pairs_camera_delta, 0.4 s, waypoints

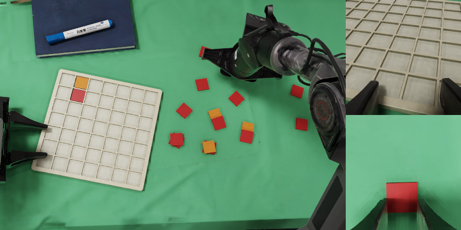R 136 -97 951, -6 9 99, 97 26 4, 24. L -258 51 852, 89 8 45, 8 95 -32, 50. Camera 865, 11 -31 -94

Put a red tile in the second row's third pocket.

R: position x=-8 y=-2 z=-22 rotation rx=-0.9 ry=+0.0 rz=+0.2 grip=-11 | L: position x=-15 y=+7 z=+25 rotation rx=-0.8 ry=-6.3 rz=+1.8 grip=+1
